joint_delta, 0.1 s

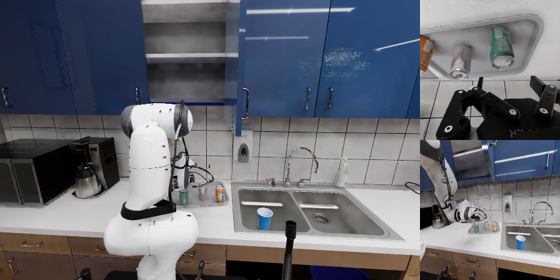R joints 8 12 -7 -145 -8 197 5, 611 33 159, 65 4 -76, -5 100 1, 87. Camera -454 -185 736, 96 5 -27, 5 -100 0

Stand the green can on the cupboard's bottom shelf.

R499527501513501513500499
